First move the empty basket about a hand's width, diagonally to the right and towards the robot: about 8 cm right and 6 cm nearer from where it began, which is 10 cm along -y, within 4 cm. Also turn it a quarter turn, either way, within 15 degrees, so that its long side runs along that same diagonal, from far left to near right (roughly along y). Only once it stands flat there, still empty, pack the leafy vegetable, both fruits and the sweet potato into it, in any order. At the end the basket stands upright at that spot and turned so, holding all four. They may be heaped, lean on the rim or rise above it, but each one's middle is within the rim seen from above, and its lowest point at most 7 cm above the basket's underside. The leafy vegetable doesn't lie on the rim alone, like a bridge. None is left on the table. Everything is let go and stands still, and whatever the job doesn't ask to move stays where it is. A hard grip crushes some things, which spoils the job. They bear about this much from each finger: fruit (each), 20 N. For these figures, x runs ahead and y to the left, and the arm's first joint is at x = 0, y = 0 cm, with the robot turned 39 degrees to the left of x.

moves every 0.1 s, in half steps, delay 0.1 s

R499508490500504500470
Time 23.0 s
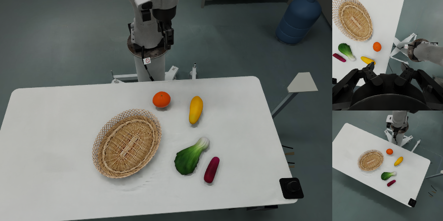C563 R503654398499600502473498596085e471569510

R499516478499508502470
R497536452498520503473
R496556431497530505482
R491580407495546509491
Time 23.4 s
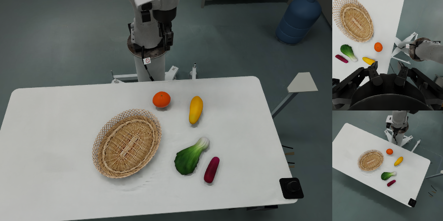C563 R504655395500600500478500597059e472568508

R489598390495560513500
R487606382494570515500
R487606377493576517500
R489606378489580515500
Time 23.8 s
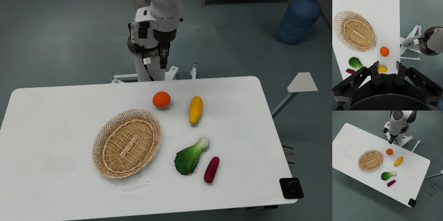C563 R503666382496600495507505600055e479564494

R491606379488582514500
R489612386485582510500
R488616387483582509500
R486624395483578506500
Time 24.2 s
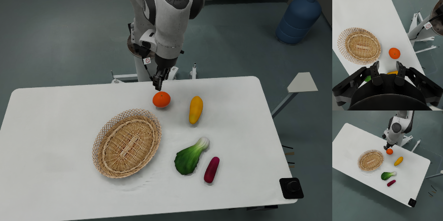C563 R501680366487599491546514588055e485562473

R485632401482574503500
R485630418483562502500
R486624432486552501500
R488602449488538500500
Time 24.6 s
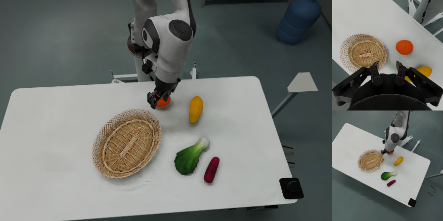C563 R498697355480597488573523564055e486565453

R488580461491526499500
R491550472496516500500
R496528479497508501500
R500514484
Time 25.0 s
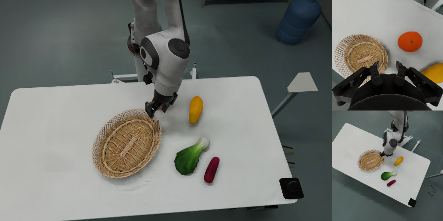C563 R496707351479597487581525553055e485569441

R501508487
R501510491
R500510493
R501510494
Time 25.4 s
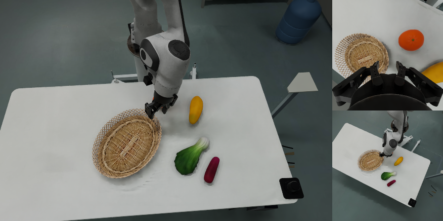C563 R496708350478597487582525552055e485569440

R501510494
R502506497
R501504498
hold
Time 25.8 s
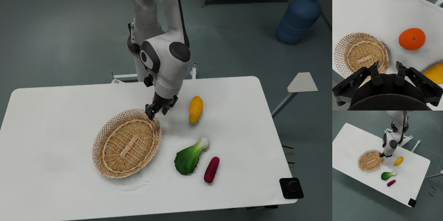C563 R496709349478597487582526552055e486570439

hold
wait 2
R498510499498496499500
R494522499498490499500
R491540499500490500500
